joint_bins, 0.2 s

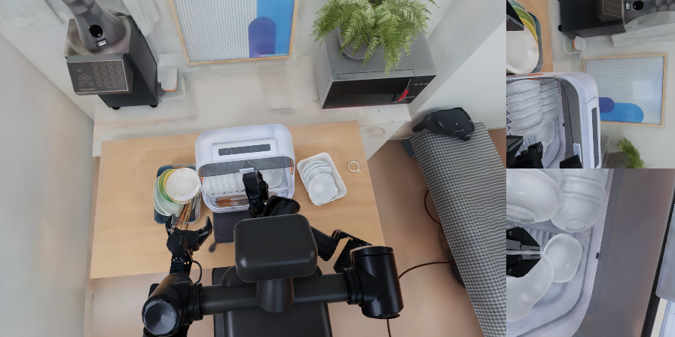R joints -6 -12 52 -103 -34 33 -62, 417 -2 115, 84 -6 -54, 4 -98 18, 4. L joints 71 12 7 -151 10 4 -2, 257 229 279, 95 -16 -26, -16 -99 -1, 107. Camera 44 30 1294, 32 -2 -95, -9 -100 -2

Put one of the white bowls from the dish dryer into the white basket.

122 130 130 111 107 140 99 0 128 128 128 128 128 128 128 255
